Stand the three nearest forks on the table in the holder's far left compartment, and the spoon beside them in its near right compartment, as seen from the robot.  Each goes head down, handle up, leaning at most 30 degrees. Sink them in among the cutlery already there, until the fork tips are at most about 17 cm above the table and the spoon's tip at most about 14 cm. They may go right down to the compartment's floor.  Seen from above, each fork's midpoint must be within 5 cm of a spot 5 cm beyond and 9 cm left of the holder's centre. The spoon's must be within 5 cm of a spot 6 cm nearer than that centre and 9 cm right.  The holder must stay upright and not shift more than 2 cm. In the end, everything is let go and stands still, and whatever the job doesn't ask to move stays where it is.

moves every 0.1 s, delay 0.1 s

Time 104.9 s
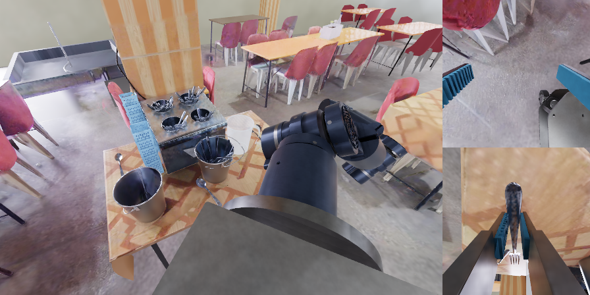C543 R596681432470593523439500421013e610595347 L394688162451585521541500591092e493631113 E434542

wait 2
R498500505502499500500e499503500
R489501520508496499500e495510502
R477500540516491497500e489518504
R464493558524487495500e483526507
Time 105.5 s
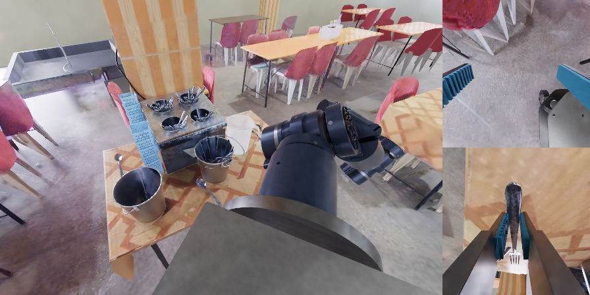C543 R593681437471591529443508418013e608598347 L394688162451585521541500591092e493631113 E434542

R450480574531485494500e477532509
R438462584537484494500e470535513
R428439587542484493500e465535515
R420413583547485492500e460534517
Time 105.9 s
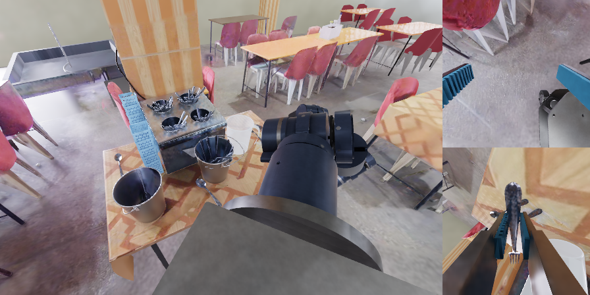C543 R571669470469572563466553422013e598611352 L394688162451585521541500591092e493631113 E433542

R419388571550488492500e456531518
R423369553551491493500e453526519
R432358531550494494500e454520519
R444357510547498495500e456515518
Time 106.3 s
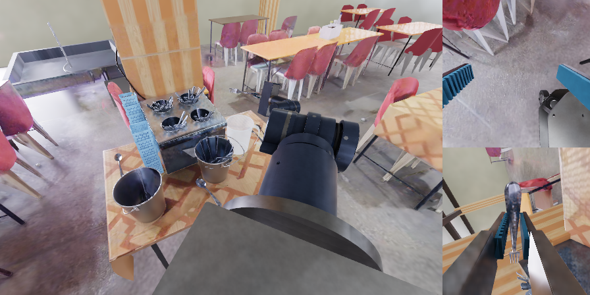C543 R538620497462517591486596476013e580623359 L394688162451585521541500591092e493631113 E433542

R458369492542501496500e460510516
R470389482535502497500e466506513
R481418480526502499500e475503510
R491452486515502500500e485501506
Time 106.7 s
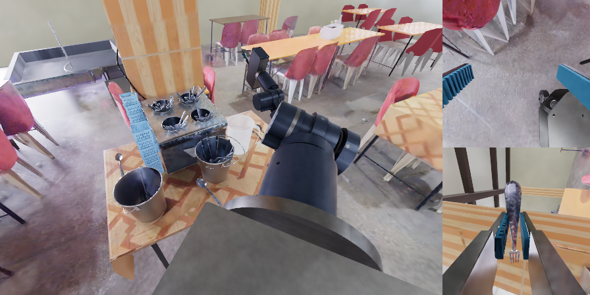C543 R521570494461467586493594533013e565627366 L394688162451585521540500591092e493631113 E433542

R497483494506501500500e495500502
R499497499
hold
hold
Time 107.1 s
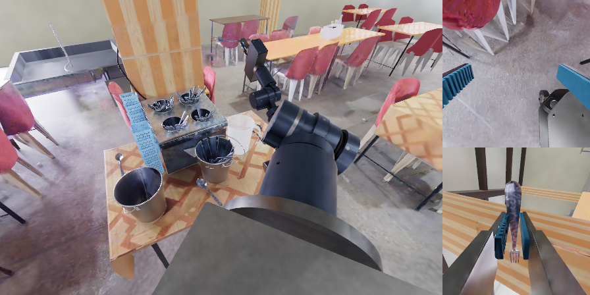C543 R520561491463459583494591542013e561627367 L394688162451585521541500591092e493631113 E433542

hold
R493502500499499498500e499500501
R473507502498498494500e493499505
R448514502497497489500e483498509
R425519499497496481500e475496513
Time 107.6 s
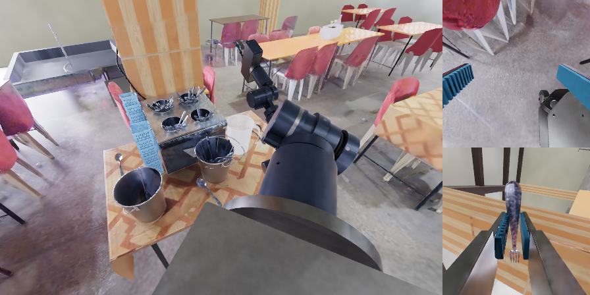C543 R512564492458464583500592540013e559626369 L394688162451585521541500591092e493631113 E433542

R408521493498494475500e469493516
R398520486500492472500e464489519
R395518478503492468500e460485520
R398515471507492464500e458481520
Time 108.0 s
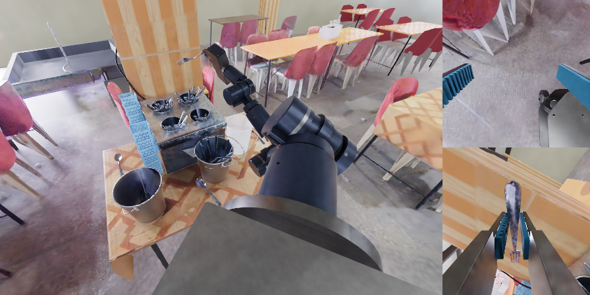C543 R471573488440485579532586540013e546623376 L394688162451585521541500591092e493631113 E433542

R408511467510492463500e459477519
R421506466512492463500e460474517
R437503468514493463500e463472515
R452500472515495466500e468472513
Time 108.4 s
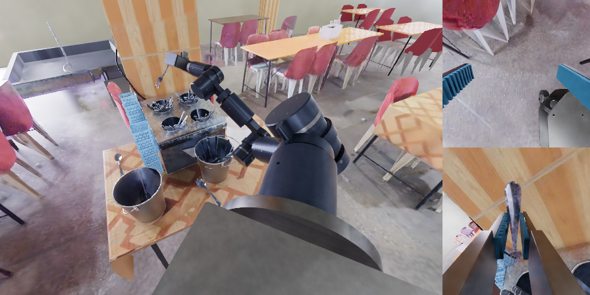C543 R434578475431512571566549557012e529613383 L394688162451585521540500591092e493631113 E433542

R467497478514497470500e473474510
R479495483512498475500e479477508
R487494489509499482500e485482505
R500500500500500500500
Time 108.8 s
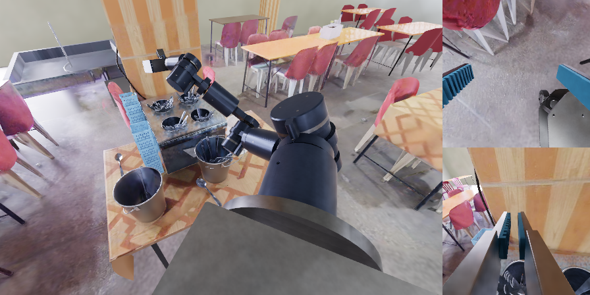C543 R420578466435527571575507566008e519603387 L394688162451585521540500591092e493631113 E433542

R500500500500500500500
R498501498502500495500
R498498499
hold
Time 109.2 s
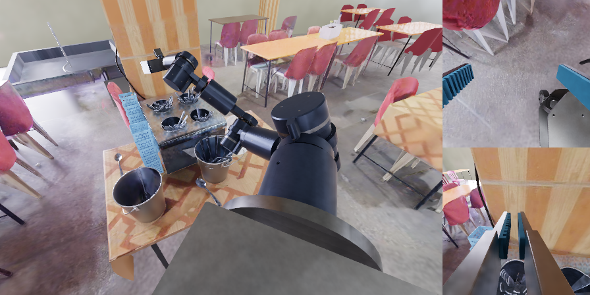C543 R420578466436528572575504566008e517602388 L394688162451585521540500591092e493631113 E433542

hold
hold
hold
R503500497500500500540
R506499494500500500540
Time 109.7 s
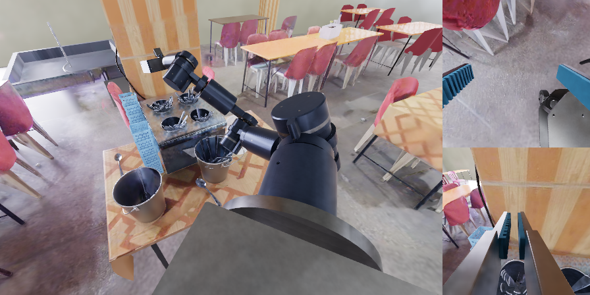C543 R420577465436528572575504566017e517602388 L394688162451585521540500591092e493631113 E433542

R507499493500500500531
R506500494500500500509
R505500494
R504500496
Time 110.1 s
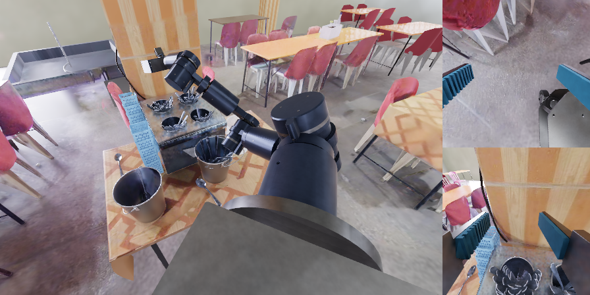C543 R422576462436528571575504566056e519603388 L394688162451585521540500591092e493631113 E433542

R504500497500500500537
R504500496500500500537
R503501496500500500519
R503501497
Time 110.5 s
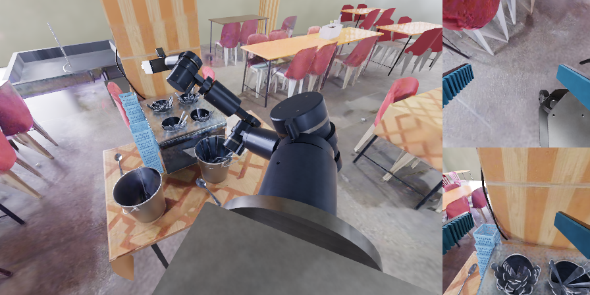C543 R424576461436528571575504566093e520603388 L394688162451585521541500591092e493631113 E433542

R503500497e506499502
R503500497
R503500498
R502500498
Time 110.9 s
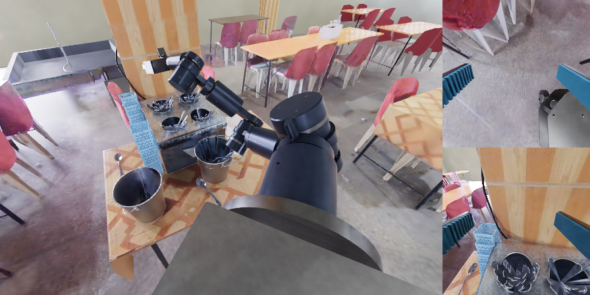C543 R425576460436527572575504566093e522603388 L394688162451585521541500591092e493631113 E433542

R502500498
R502500498
R501500498
R501501498
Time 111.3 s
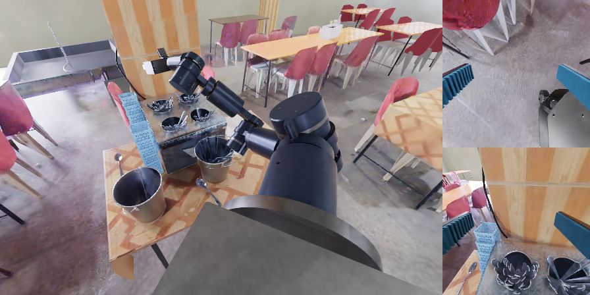C543 R426576459436527572575504566093e523604388 L394688162451585521541500591092e493631113 E433542

R502501498
R502500498
R502500499
R502500499
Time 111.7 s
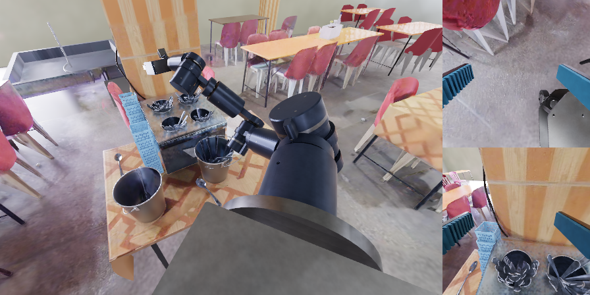C543 R426576458436528572575504566093e523604388 L394688162451585521541500591092e493631113 E433542

R501500498
R501500498
R502500499
R501501499
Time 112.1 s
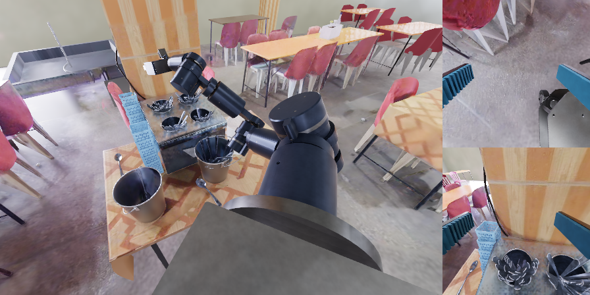C543 R427576457436528572575504566093e524604388 L394688162451585521540500591092e493631113 E433542

hold
hold
hold
hold
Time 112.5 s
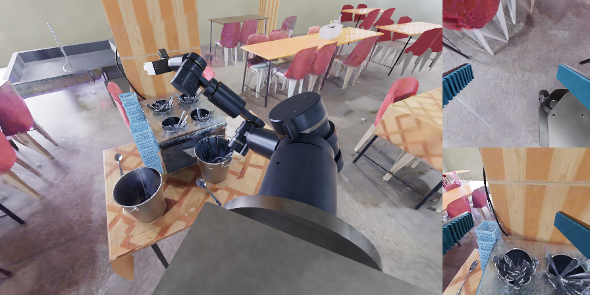C543 R427576457436528572575504566093e524604388 L394688162451585521541500591092e493631113 E433542

hold
hold
hold
hold
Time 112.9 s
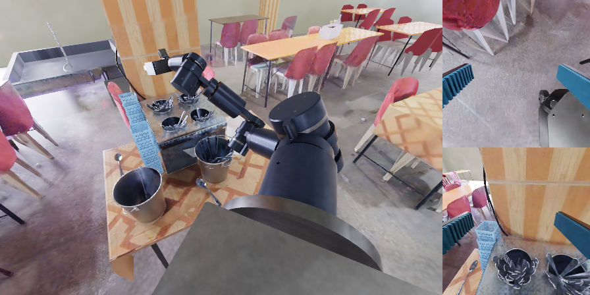C543 R427576457436528572575504566093e524604388 L394688162451585521541500591092e493631113 E433542

hold
hold
hold
hold
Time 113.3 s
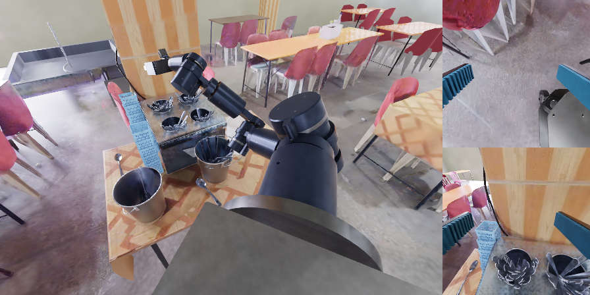C543 R427576457436528572575504566093e524604388 L394688162451585521541500591092e493631113 E433542

done
